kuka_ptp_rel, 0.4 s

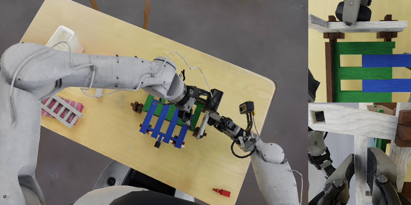R joints -53 -51 33 -59 53 -32 59, 425 -98 109, 25 97 1, 2 1 -100, 15. L joints -1 -63 18 -88 18 -25 -24, 407 -44 154, 0 -64 -77, -100 0 0, 119. Camera 204 42 920, 22 9 -97, 39 -92 0

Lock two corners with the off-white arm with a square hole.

R: PTP_REL {A1 0.05, A2 0.00, A3 -0.07, A4 -0.01, A5 -0.05, A6 0.49, A7 -0.12}
R: GRIP(24.7)
L: GRIP(119.7)
